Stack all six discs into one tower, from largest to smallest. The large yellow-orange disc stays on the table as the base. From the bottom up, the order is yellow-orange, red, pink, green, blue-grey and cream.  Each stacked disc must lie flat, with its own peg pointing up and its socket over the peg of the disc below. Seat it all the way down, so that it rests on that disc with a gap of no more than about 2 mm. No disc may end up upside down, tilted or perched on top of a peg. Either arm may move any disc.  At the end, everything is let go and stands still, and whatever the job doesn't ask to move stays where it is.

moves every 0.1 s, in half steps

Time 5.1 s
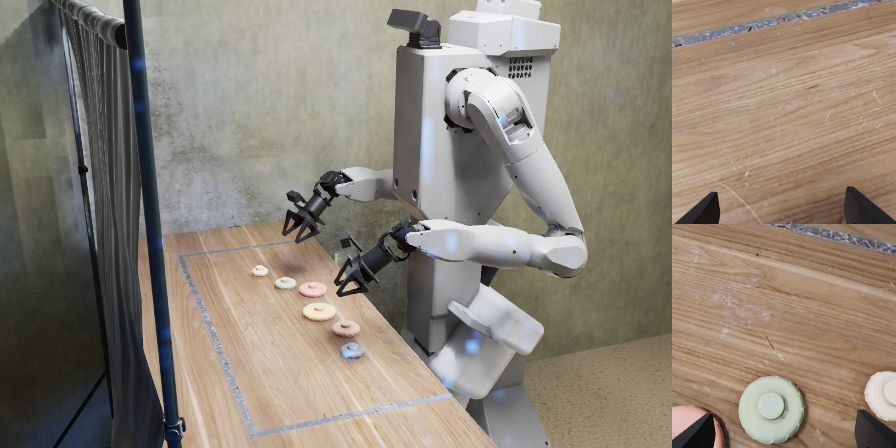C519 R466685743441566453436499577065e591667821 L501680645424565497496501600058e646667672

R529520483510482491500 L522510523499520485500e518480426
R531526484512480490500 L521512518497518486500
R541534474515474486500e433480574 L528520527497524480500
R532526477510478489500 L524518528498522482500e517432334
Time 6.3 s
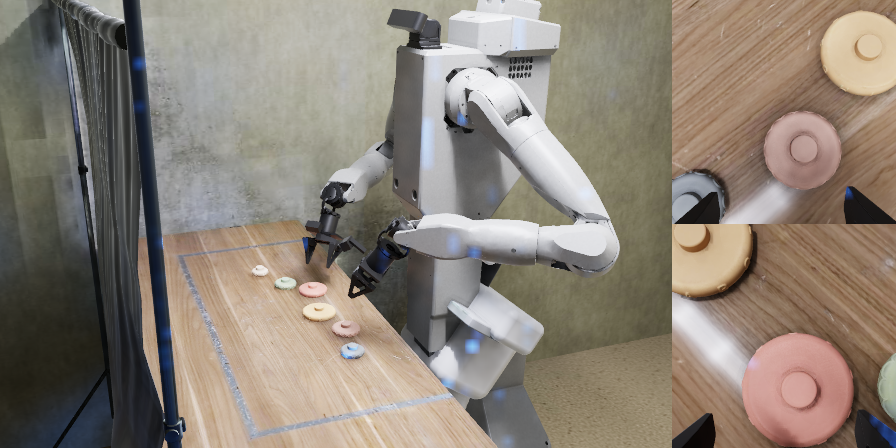C519 R487701729477584451410501543065e548652852 L512689660447582520535499594058e644643617

R493516502511480498500 L510520497490526486500e445436404
R487512502508484501500 L498512489491522490500e445448423
R487510500508486501500 L490504486492516493500
R496510501507490498500e449476505 L490502488494510498500
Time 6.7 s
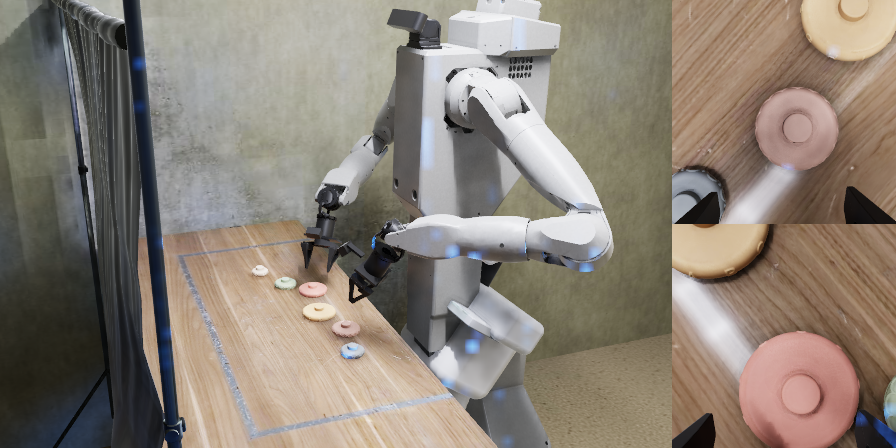C519 R487704728484587453405500532065e535647854 L512692659456587523547500588058e635634604

R497510501508484496500 L494504494496516494500e459464455
R484508503511476500500 L500510500493524489500e445454446
R480506503510478501500e426464499 L498506493493526489500e441452445
R482500504506488502500e451474500 L484494479491516497500e457466461
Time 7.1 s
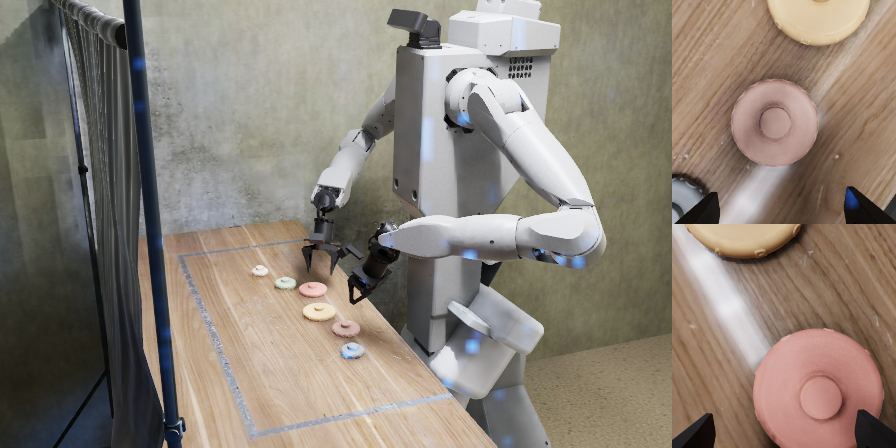C519 R488707727492590456402501519065e524643854 L513694662465590527557498582058e629630599

R482496504 L486494480494508500500e476480479
R490498505 L493496491
R499502504
R501504504
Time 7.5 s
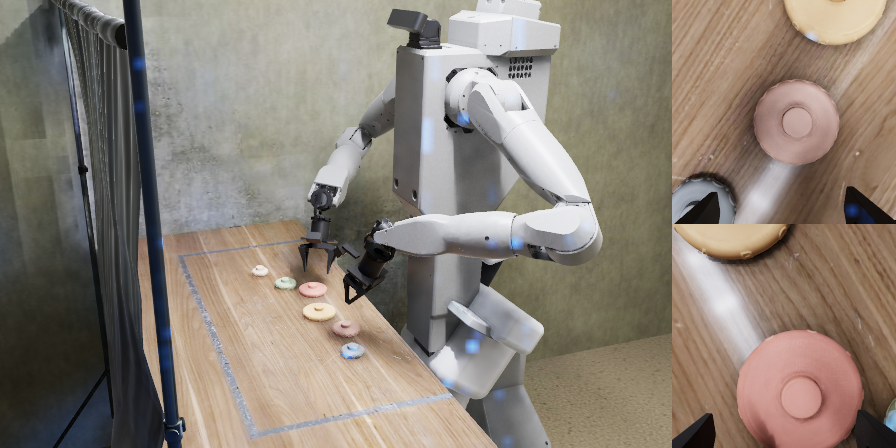C519 R486706728491590457402499518065e522641854 L511693659465590526559500581058e626627596

R501504503
R501502503
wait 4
R498506499
R494510498
